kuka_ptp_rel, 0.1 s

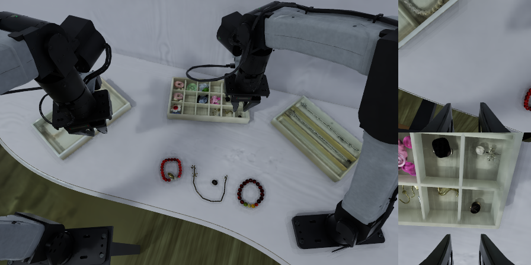R joints 30 116 90 -67 -4 33, 314 -117 66, -9 2 -100, -6 -100 -2, 24. L joints -21 85 66 -72 0 -31, 230 222 126, -1 0 -100, 18 -98 0, 24. Camera -22 31 593, 45 -6 -89, -6 -100 3

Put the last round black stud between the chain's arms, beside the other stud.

R: PTP_REL {A1 -0.01, A2 0.25, A3 -0.51, A4 0.83, A5 0.02, A6 -0.16}
R: GRIP(24.5)
L: GRIP(24.6)
